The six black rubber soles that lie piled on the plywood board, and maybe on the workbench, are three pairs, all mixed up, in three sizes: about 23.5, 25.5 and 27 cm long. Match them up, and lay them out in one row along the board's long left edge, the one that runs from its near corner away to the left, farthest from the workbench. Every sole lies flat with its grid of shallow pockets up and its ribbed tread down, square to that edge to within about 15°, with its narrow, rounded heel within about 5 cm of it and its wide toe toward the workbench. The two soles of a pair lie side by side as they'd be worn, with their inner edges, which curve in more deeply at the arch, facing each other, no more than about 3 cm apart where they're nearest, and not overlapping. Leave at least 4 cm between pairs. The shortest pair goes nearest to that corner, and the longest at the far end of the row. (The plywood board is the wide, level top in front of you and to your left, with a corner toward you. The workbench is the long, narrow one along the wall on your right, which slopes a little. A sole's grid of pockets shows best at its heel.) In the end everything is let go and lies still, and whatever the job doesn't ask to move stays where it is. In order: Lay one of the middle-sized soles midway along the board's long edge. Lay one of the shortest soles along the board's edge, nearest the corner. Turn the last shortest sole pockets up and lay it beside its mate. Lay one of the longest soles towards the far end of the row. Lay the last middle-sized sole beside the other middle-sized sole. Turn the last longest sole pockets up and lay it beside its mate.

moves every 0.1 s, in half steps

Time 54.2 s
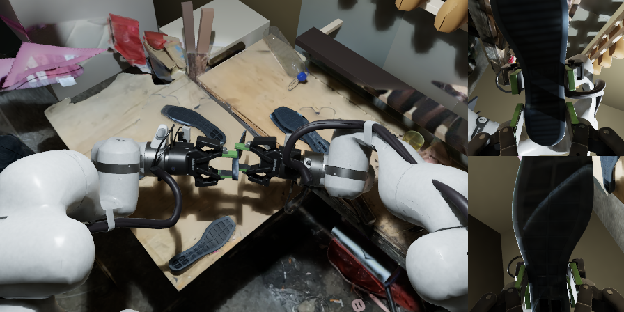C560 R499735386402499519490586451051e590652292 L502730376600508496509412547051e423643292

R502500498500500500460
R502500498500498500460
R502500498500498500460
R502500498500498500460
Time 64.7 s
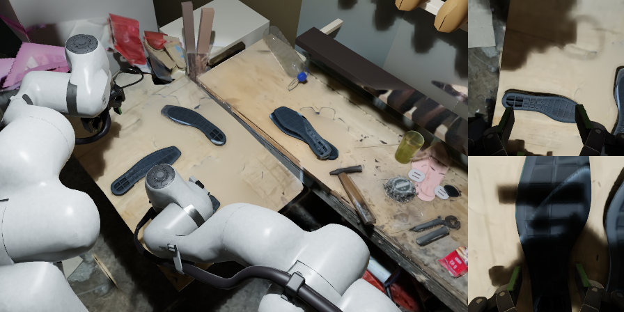C560 R457801360499600501570501428066e533676290 L407753423489599507556500583074e420650304

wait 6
R500470498 L526502507500504500500
R500440498 L551504513500506498500
R512414498500498500508 L575506518497508496500
R527400493500496498508 L590508523495510497500
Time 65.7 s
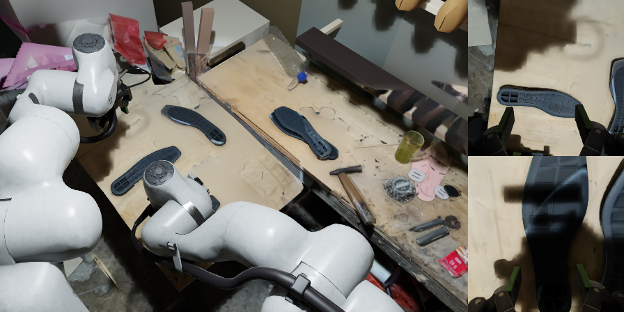C560 R456794361499600502570502429071e535673289 L414753424490599507559500581074e421650305

R539396490500496498506 L595510527495510497500
R539424490 L568510528495506497500
R559442491499492496500 L565514532497504496500
R578458491501490496500 L566516536495502497500
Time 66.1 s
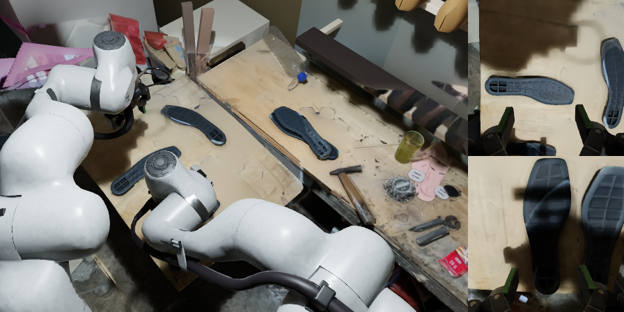C560 R460782360499600503571502430074e540664285 L426753425492599506564500577074e424651306

R594462492503488495500 L577520540495502495500
R580468493502490498500 L566518536
R580466493504488499500 L568522538497502496500
R582464492506488501500 L571524539495502497500
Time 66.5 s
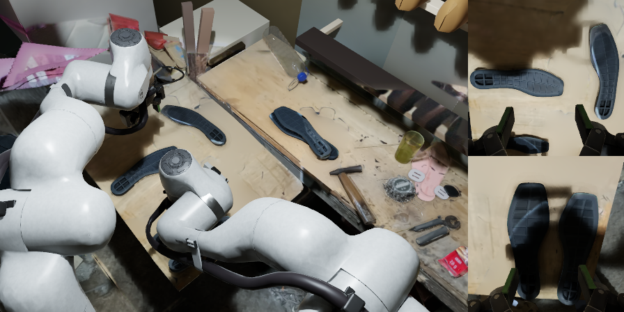C560 R472778358502600503574500433074e546657282 L436754427494600505567500575074e426653310

R591464495506486501500 L579528540495504497500
R575470496506488501500 L564526537
R577466495506488501500 L566530538495502497500
R579466497508488500500 L567534540495502497500
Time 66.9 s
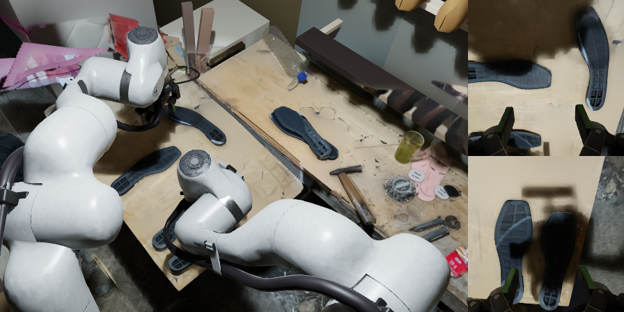C560 R484774357503600505577500436074e552651278 L446757429496600503570500572074e428657314

R587462496508486500500 L575538543495504497500
R571468499507488503500 L562534539
R575466498507488503500 L564540539496502499500
R577464499509486502500 L564544539496502499500
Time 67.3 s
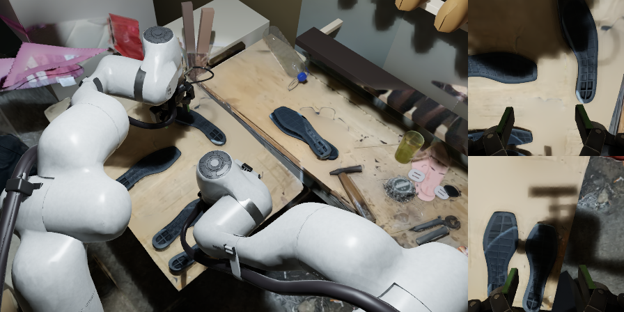C560 R495770356504600507580501440074e559646273 L457760432499600502573500569074e430661318

R587462499508486500500 L569548540496504501500
R569468501508488500500 L556542536
R571464501509488502500 L558546538498502500500
R575464500509486502500 L559550540498504502500
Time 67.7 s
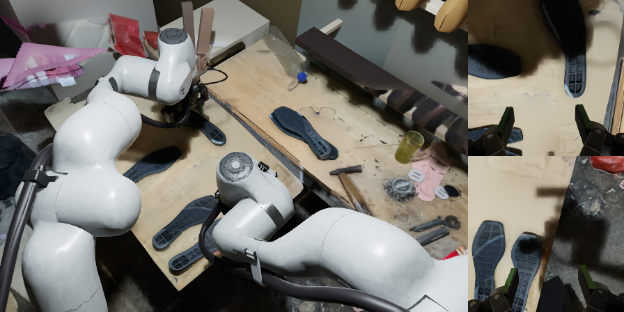C560 R506766355505599509583501444074e566642268 L467765434502600500575499566074e433666323

R586460500509486502500 L565554541496504503500
R570466503509488502500 L552548537
R572464503508488500500 L550556537498504502500
R576462502508486500500 L548564538498504502500
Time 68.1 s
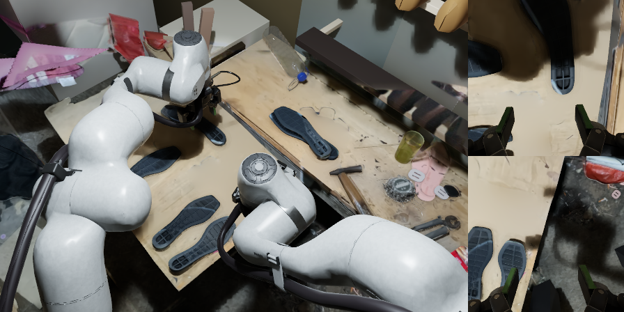C560 R517762354505599511585501448074e573639262 L476770436503600498577499563074e436672327

R584460502508484500500 L550572539
R568466505509488502500 L541564535499502504500
R572464504509488502500 L530576531
R576462504511486502500 L520586529499500506500
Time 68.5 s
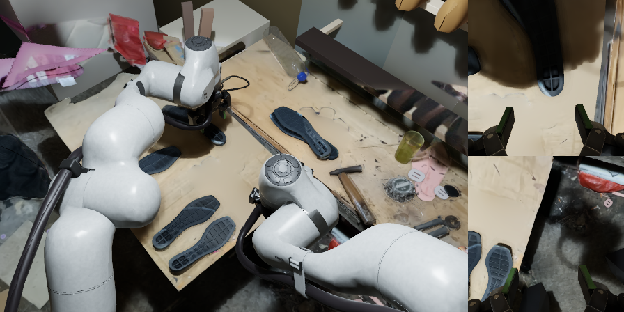C560 R529758352506599513588501452074e580637256 L483778437505600497579498561074e439679331

R586460504510486500500 L513596526
R571464507510488500500 L507584527501500506500
R573462506510488500500 L503562528503498506500
R576462506510486500500 L498538531507498507500e523534512
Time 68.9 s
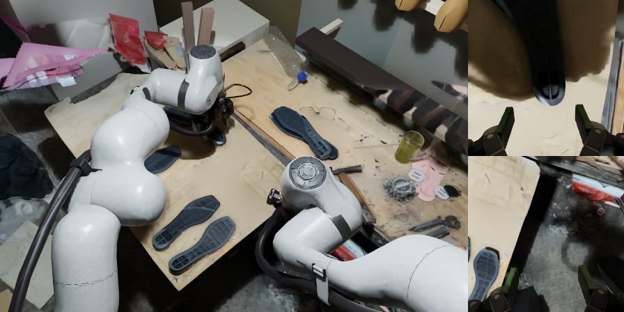C560 R540755351506599515590501456074e586636249 L484787437505600494579500561074e440685334

R587460506510486500500 L495522529507498507500e522524508
R571464507508488500500 L497516527507498507500
R574462506511488502500 L500514522507498505500
R578460505510486500500 L502516520505498503500
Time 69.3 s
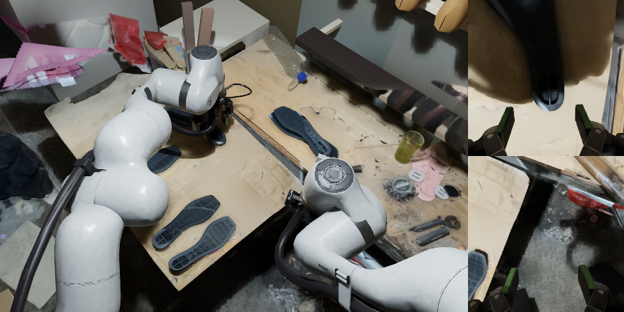C560 R549752351506598517592502460074e591635243 L484788438503600495579500561074e441685334

R589458505510486500500 L501516516
R574464506510488500500 L502514512
R576462506510488500500 L504512509
R582462505510486498500 L503506506
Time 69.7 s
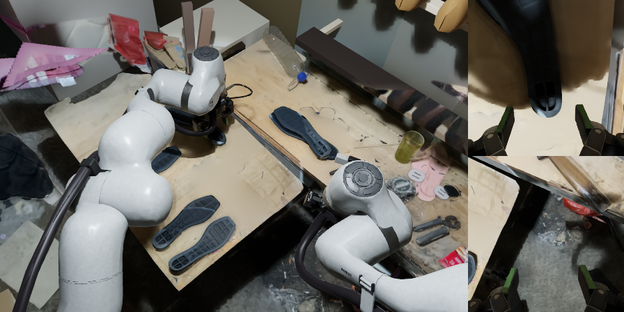C560 R562748350505598520594502466074e597636235 L484790440502600497579500561074e443687335

R593458505510486498500
R576462506508488498500
R580460505508488498500 L500496498
R584460502507488497500 L499498496
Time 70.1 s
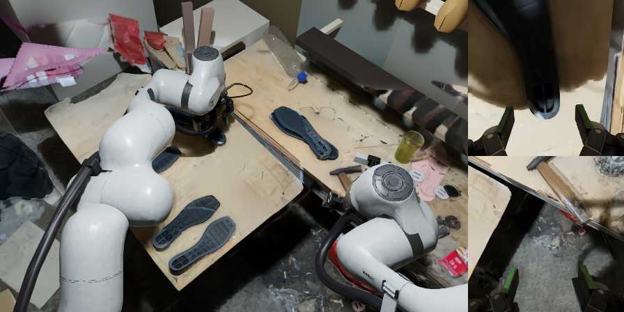C560 R572745349504597523596503471074e601638228 L484790441503600497579500562074e443688335

R598458502509488496500 L499498496
R582462503507490497500 L499498496
R586462500507490497500 L499498496
R589460499507488495500 L499498496
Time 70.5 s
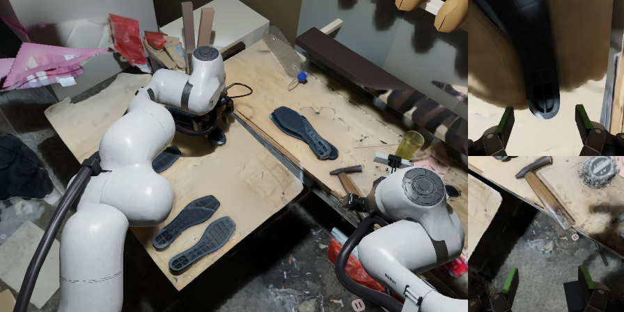C560 R584742348504596526597503475074e604640222 L484790441503600497579500562074e443688335

R600458499507488495500 L499498496
R586462500507490495500 L499498496
R587460499507490497500 L499498496
R591460499507488495500 L499498496
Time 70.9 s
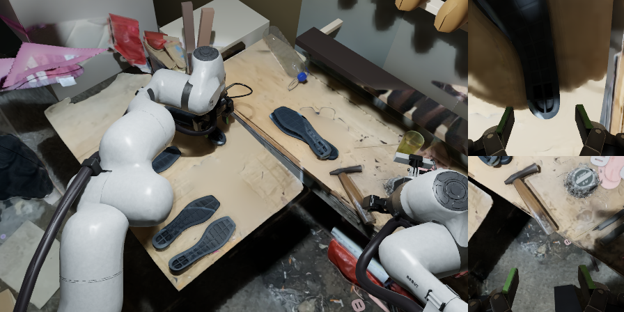C560 R593739348504596529598503479074e606642216 L484790441503600497579500562074e443688335

R600458499507488495500 L499498496
R587462499505490495500 L499498496
R582462501505492495500 L499498496
R574462502505492495500 L499498496
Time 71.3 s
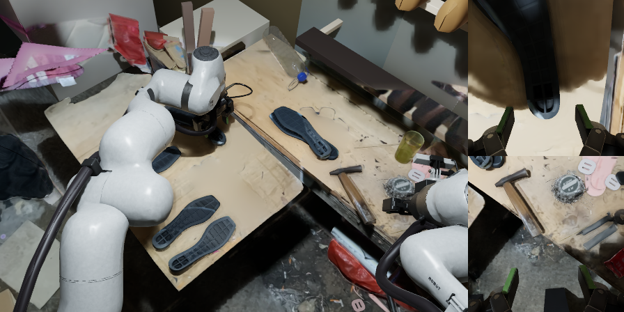C560 R605736346503595531599502485074e607645211 L484790441503600497579500562074e443688335

R570464505505492495500 L499498496
R566464506505494495500 L499498496
R560466507503496495500 L499498496
R556466507503496493500 L499498496
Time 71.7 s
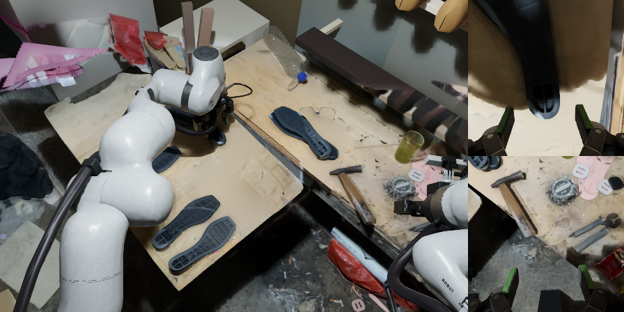C560 R610735345502595533599503488074e608647208 L484790441503600497579500562074e443688335

R553468510503496493500 L499498496
R551468511503498493500 L499498496
R551468509503498495500 L499498496
R552468508503498495500
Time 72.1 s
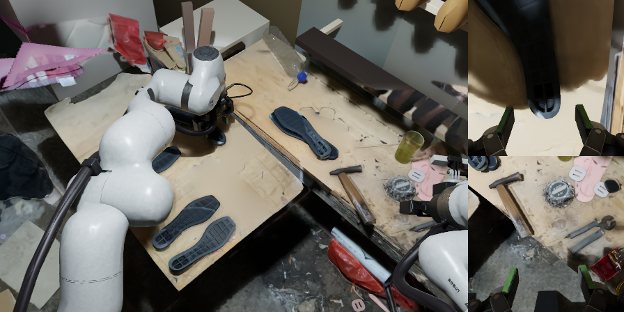C560 R613734345501594533599502489074e609647208 L484790441502600497579500562074e443688335

R549470509
R542472508
R536472509501500494500
R534474510501500494500
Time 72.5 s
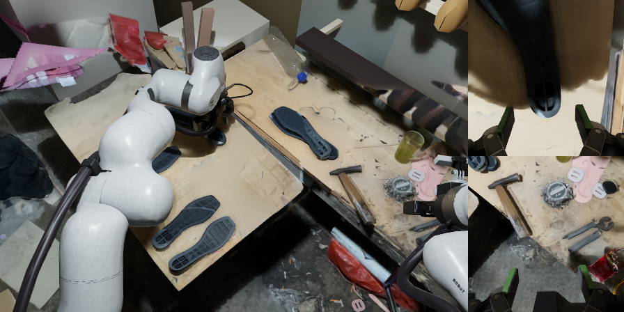C560 R614733345501594534599503490074e609648207 L484790440502600497579500562074e443688335

R534474510501500494500
R532474510
R530478508
R520486506
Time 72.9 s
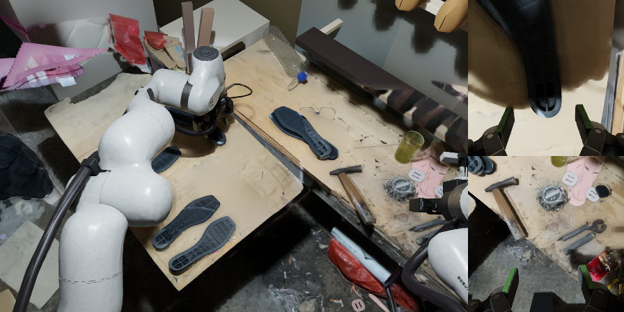C560 R617731346503594534599501490074e609648207 L484790440502600496579500562074e443688335

R511494504
R503502504
R500504502
R498506502
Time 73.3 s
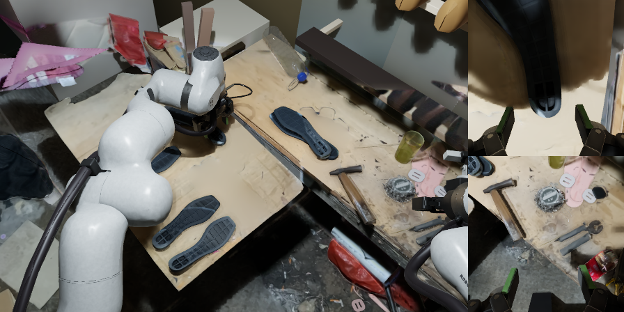C560 R618730346503594534599500490074e608647207 L484790440503600496579500562074e442688335

R498504502
hold
hold
hold
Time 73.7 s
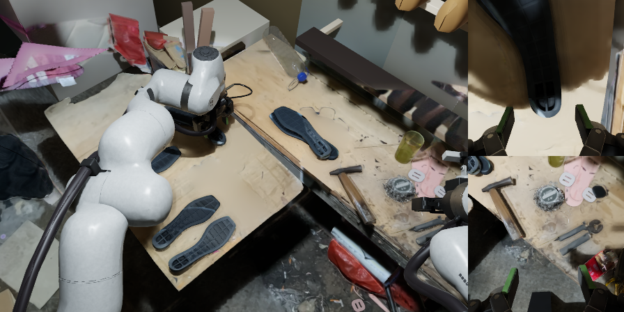C560 R619730346504594534599500490074e608647207 L484790440503600496579500562074e442688335

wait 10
L502526500504500501500
L502550500507498503500
L502570500507498503500
L498580502507498503500
L496562509507500503500
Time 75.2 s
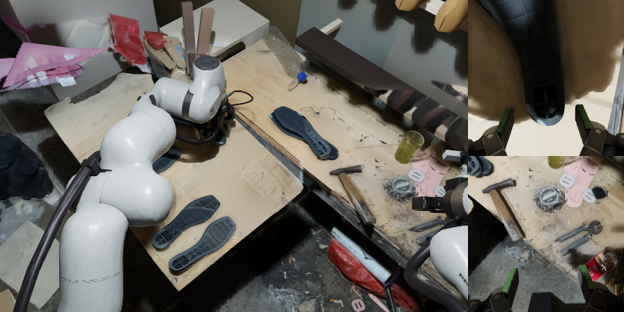C560 R619730346504594534599500490074e608647207 L485797438504600497578499563074e442689335

L494542513505500505500
L493522516505502505500
L493510518507502505500
L494508520507502505500
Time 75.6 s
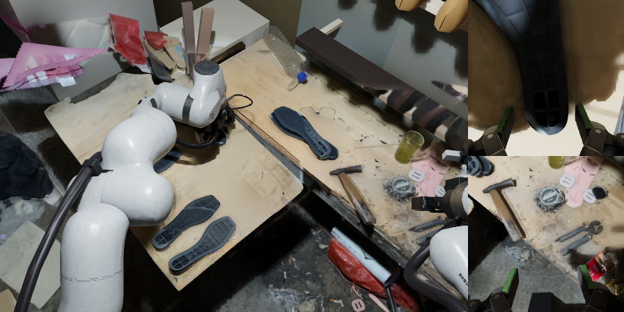C560 R618730346504594534599500490074e608647208 L485800438504600497578499563074e442690336

L493508518507502505500
L494508513505500505460
L498508511503500504460
L501508506500500502460
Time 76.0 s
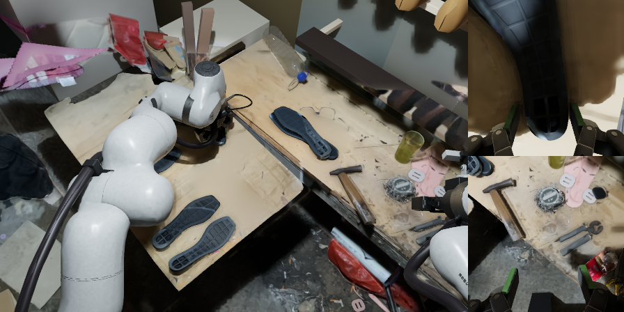C560 R618730346504594534599500490074e608647208 L484801439502600499578499562057e443690336

L503504506500500502460
L501502506500500500460
L501502504500500500460
L501502504500500500460
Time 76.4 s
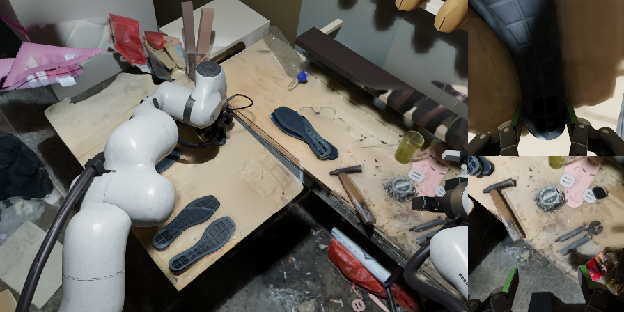C560 R618730346504594534599500490074e608647208 L484801440501600500578499562050e443691336

L500502502500500500460
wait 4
L497482494
L496462491
L495430483
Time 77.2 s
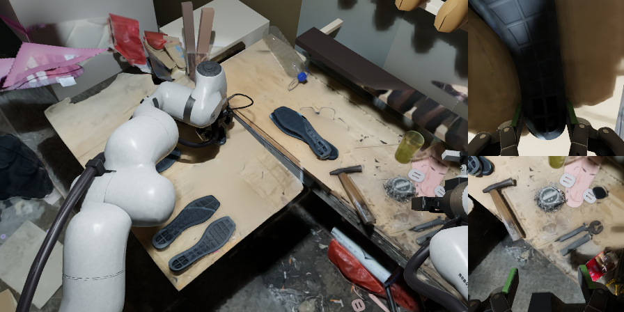C560 R618730346504594534599500490074e608647208 L485800441502600500578499562050e443691336

L491398473
L489372463
L488360447
L489390445494500499490
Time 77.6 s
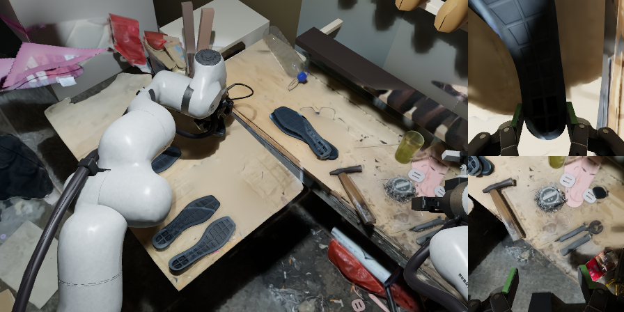C560 R618730346504594534599500490074e608647208 L484787442501600503578497562050e443685333

L491428445492500500490
L494462448491500498490
L499482451491498496490
L500486457491498496490
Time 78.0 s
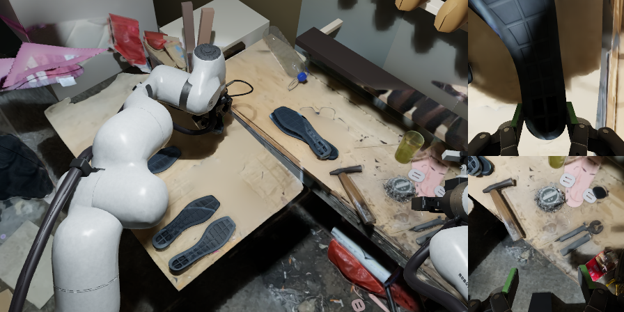C560 R618730346504594534599500490074e608647208 L483782440500600502579499562050e442679331

L501482461493498495490
L500480467493500497490
L499484472
L498494478
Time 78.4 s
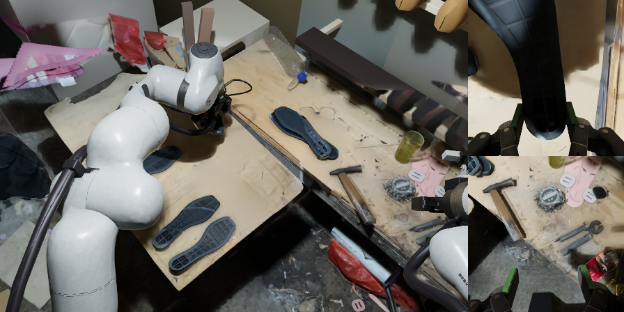C560 R618730346504594534599500490074e608647208 L483779437502600500578498563050e440677330

L499504486
L501510494
L502510500
L501506506
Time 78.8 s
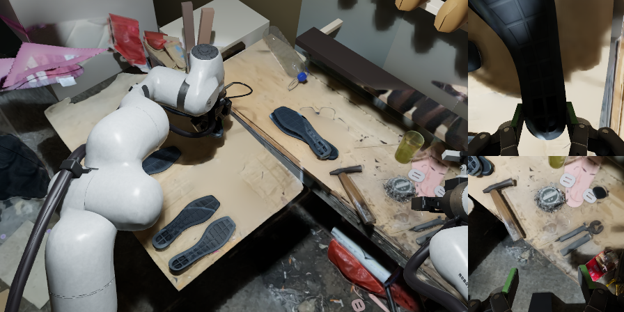C560 R618730346504594534599500490074e608647208 L483780434501600499578500562050e440675329

L502502508
L502502510
L502502510
L502502510
L502502510
L502502510
L502502508
L501504506
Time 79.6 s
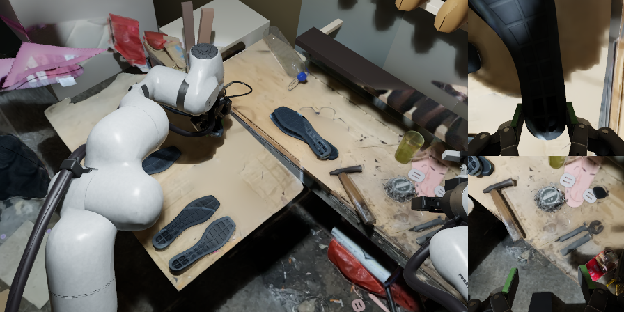C560 R618730346504594534599500490074e608647208 L483779435501600499578499562050e440676329

L503504504
L502504502
hold
hold
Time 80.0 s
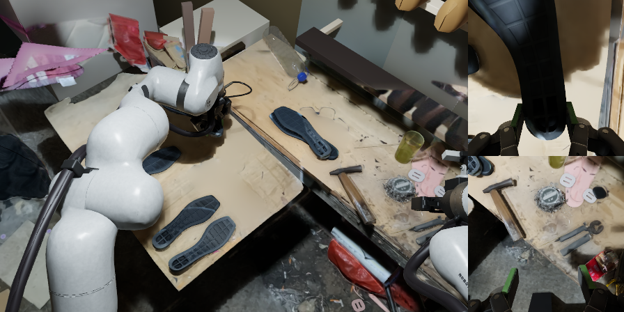C560 R618730346504594534599500490074e608647208 L483780436502600499578499562050e440676330

hold
hold
hold
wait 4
L479494496500508500490
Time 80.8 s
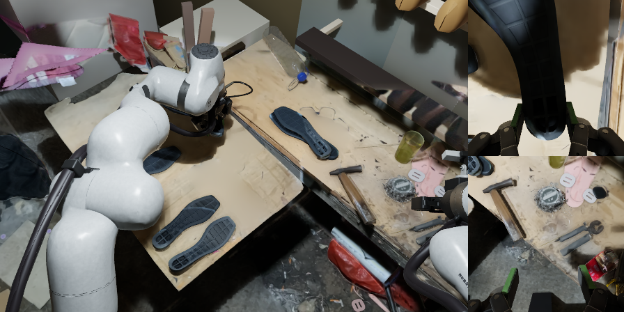C560 R618730346504594534599500490074e608647208 L483780436502600499579499562050e440676330

L462490493500518500490
L433484490500532500490
L411478484500542500490
L425478480500536502490
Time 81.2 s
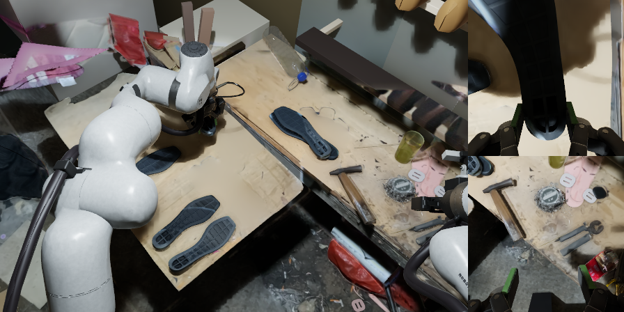C560 R618730346504594534599500490074e608647208 L475779437502600499587498550050e437676329

L421474472500538502490
L421472468501544504490
L437476469501536504490
L427476469501540504490
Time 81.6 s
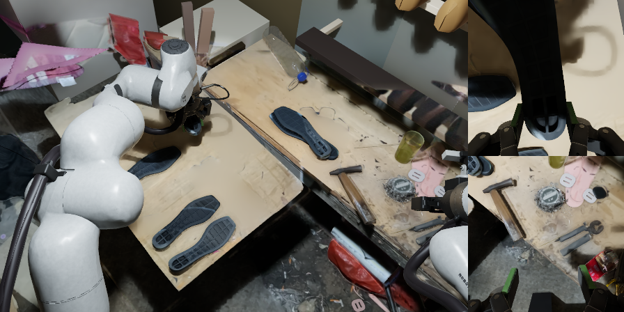C560 R618730346504594534599500490074e608647208 L465776436503600498594498533050e431672327

L419476469501544506490
L434480472501538506490
L423480472501540506490
L417480469501546506490
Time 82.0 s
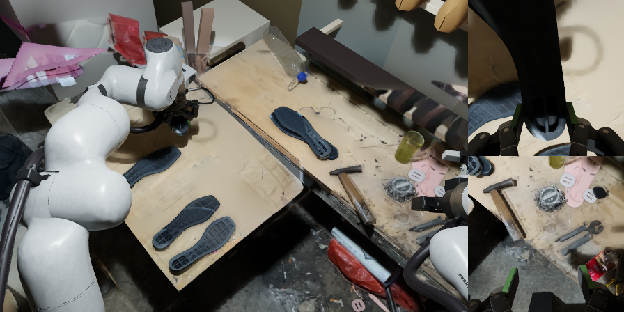C560 R618730346504594534599500490074e608647207 L455774434503600498599498515050e426670325

L434484472501536506490
L425484470501540506490
L419486469501544506490
L435488472501536506490
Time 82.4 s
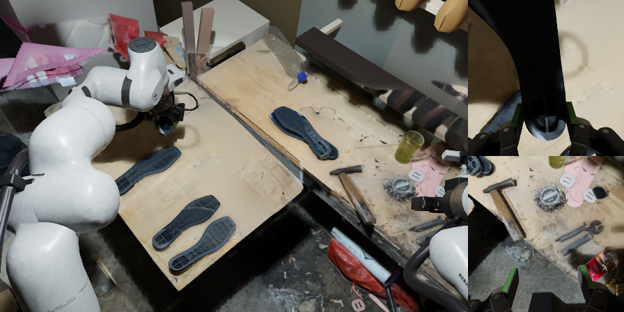C560 R618730346503594534599500490074e608647207 L445773433502600498600498495050e422668323

L427490471501540506490e480468469
L419490471501546506490e478470470
L438492473503538506490
L426494474503540506490
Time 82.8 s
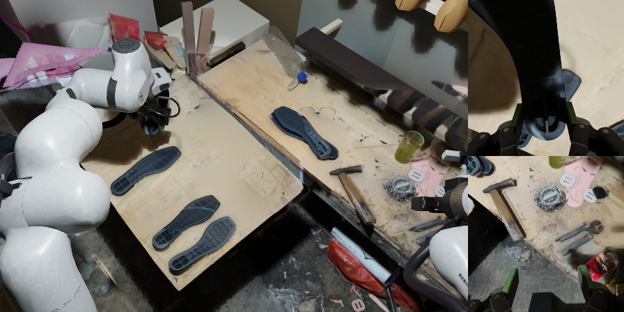C560 R618730346503594534599500490074e608647207 L435772431501600497597498476050e418666321

L417498473503544506490
L435498478503534506490
L426502477503538506490
L423506478505544505490
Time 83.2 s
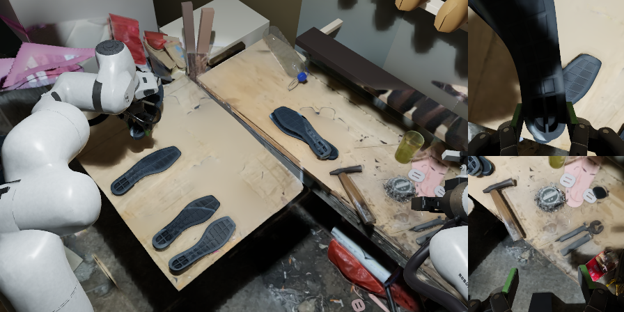C560 R618730346503594534599500490074e608647207 L424773429501600497591498459050e414665319

L441504481505536505490
L433508480505540503490
L425510480505544503490
L442508483505538503490
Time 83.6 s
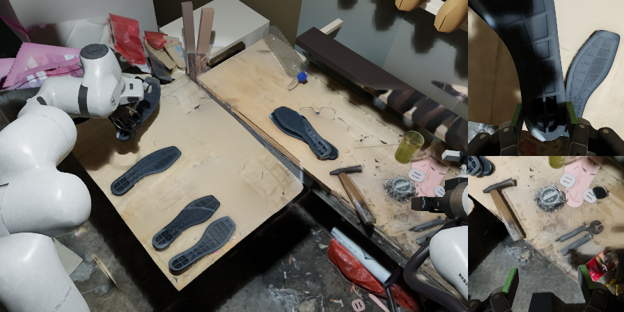C560 R618730346503594534599500490074e608647207 L414774428500600497582498442050e410665318

L433512482505540503490
L428518483505544503490
L444516486503538504490
L437522488503540504490
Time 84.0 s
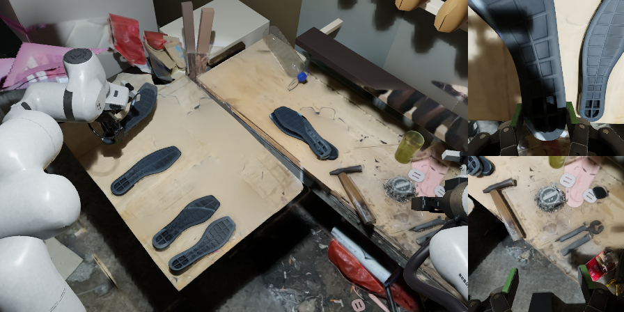C560 R618730346503594534599500490074e608647207 L404776425499600497570499428050e406666316

L431526489505544503490
L446522492505536503490
L437524492504540501490
L431526491504546501490
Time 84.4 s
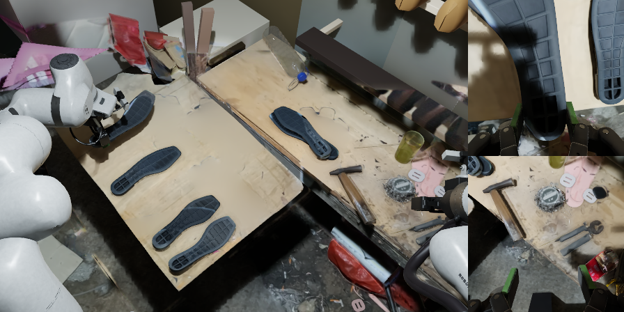C560 R618730346503594534599500490074e608647207 L394778424498600498555499416050e402667315

L446522492504538501490e478506494
L458546496504528501490e480516504
L475564499504520501490
L486576501502516502490
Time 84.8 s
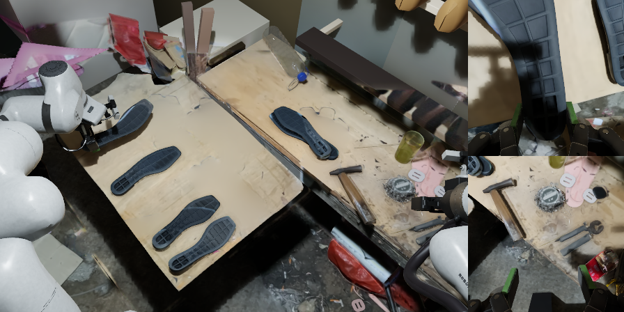C560 R618730346503594534599500490074e608647207 L387783423499600499543499410050e399669315

L488574500503512504490
L490566502503508504490
L493554503503506506490
L493542505503506506490
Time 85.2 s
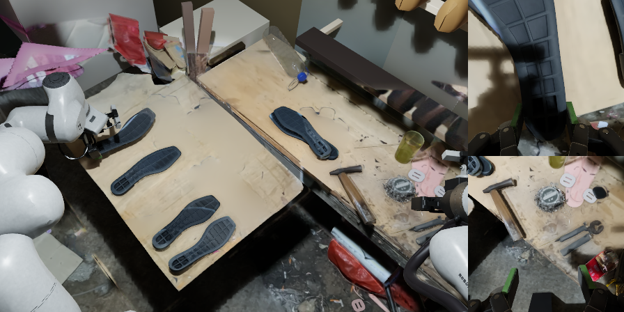C560 R618730346503594534599500490074e608647207 L387793422500600499541499409050e397673317

L493530505503504506490
L493524505503504506490
L493522507503504506490
L493524507503504506490
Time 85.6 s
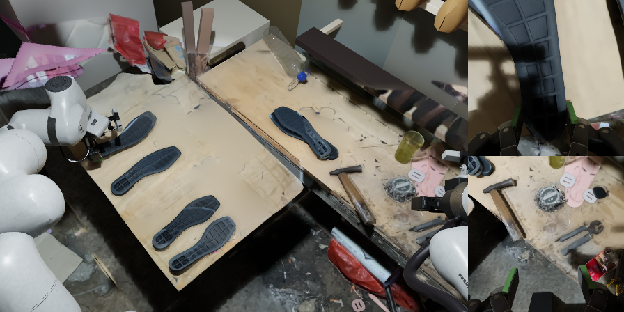C560 R618730346503594534599500490074e608647207 L387796422500600499540499408050e396675318

L493526507503502506490
L493528507503502506490
L493522507503502506490
L493516507503502506490
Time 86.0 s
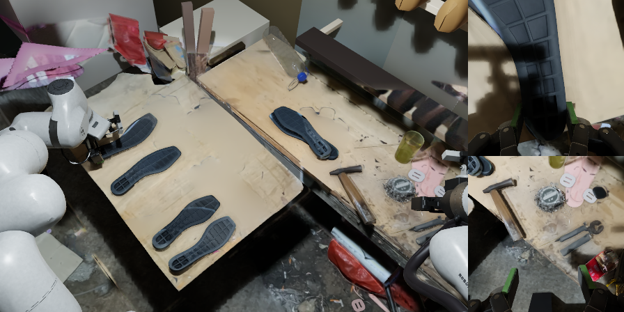C560 R618730346503594534599500490074e608647207 L387799422500600498539499408050e396676319

L493510507503502506490
L493506507503502506490
L495504505
L496504503
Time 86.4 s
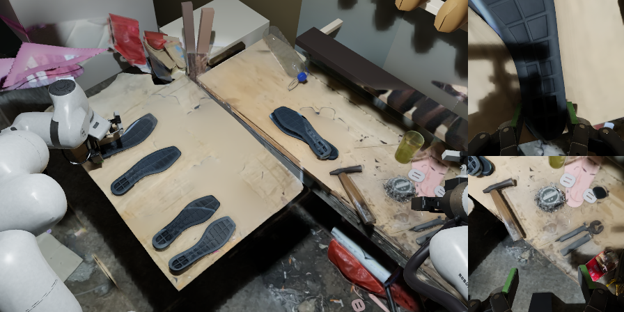C560 R618730346503594534599500490074e608647207 L386799423498600500538500407050e396677319

L498504500
hold
hold
hold
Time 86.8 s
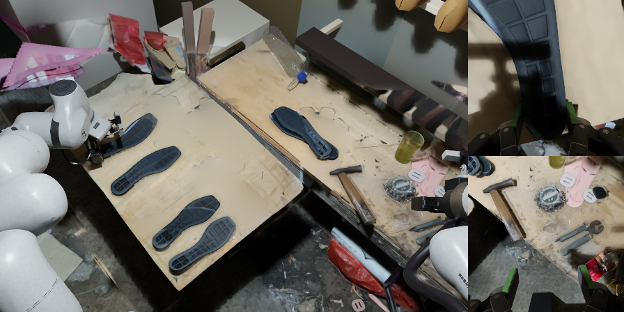C560 R618730346503594534599500490074e608647207 L386800423497600500538501407050e397677319

hold
hold
hold
hold
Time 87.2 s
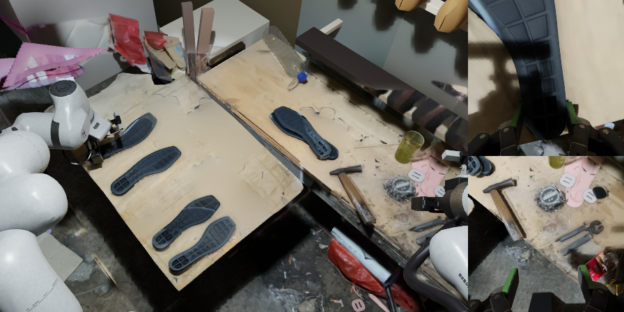C560 R618730346503594534599500490074e608647207 L386800423497600500539501408050e396677319

hold
L500498500500500500516
L500498500500500500516
L500498500500500500516
